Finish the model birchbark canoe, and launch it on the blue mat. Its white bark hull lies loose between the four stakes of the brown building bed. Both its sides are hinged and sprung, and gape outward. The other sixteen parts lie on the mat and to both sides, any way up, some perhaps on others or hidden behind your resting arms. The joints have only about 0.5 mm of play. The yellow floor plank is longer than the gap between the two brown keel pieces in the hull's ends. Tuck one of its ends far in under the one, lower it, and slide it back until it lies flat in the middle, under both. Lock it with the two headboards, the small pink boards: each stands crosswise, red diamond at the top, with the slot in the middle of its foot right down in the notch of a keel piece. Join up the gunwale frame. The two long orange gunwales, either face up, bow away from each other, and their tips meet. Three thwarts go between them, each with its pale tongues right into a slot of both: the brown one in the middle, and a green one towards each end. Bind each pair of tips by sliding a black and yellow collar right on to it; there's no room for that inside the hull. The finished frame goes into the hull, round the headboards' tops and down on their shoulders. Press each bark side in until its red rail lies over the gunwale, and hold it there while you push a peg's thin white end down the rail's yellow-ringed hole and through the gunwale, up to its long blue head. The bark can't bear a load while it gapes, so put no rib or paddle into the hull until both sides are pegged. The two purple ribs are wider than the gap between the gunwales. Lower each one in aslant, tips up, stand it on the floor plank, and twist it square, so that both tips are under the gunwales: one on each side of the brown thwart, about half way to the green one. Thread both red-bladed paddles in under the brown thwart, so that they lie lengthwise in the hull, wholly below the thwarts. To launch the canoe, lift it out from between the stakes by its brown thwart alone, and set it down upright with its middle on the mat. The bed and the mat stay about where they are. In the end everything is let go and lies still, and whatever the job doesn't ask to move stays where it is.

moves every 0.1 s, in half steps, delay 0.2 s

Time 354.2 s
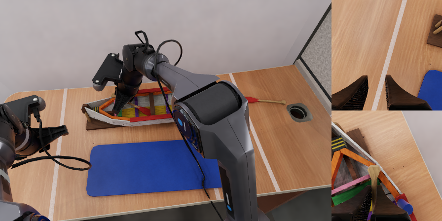C555 R466647363467593517531494595006 L419635318480594528590506543023

R527504495497504490494
R527504493497504490494
R523502492497502492494
R525504492497502492494
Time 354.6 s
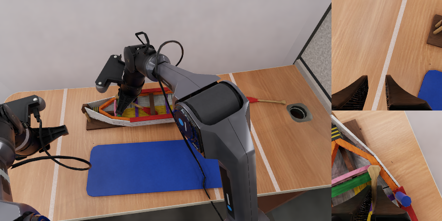C555 R468648364470594517532493595006 L419635318480594528590506543023

R525504492497502490494
R525502492497502490494
R519500494497502492494
R515498493496502496494
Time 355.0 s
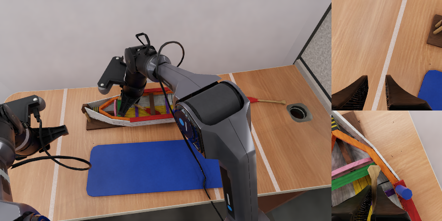C555 R471649363474595516532493594006 L419635318480594528590506543023

R511498495
R510496497
R510496497
R509496495
R506496497
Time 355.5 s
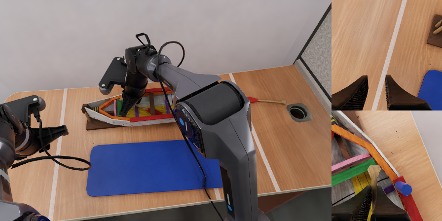C555 R472650363475596516532493594006 L419635318480594528590506543023

R504496498
hold
hold
hold
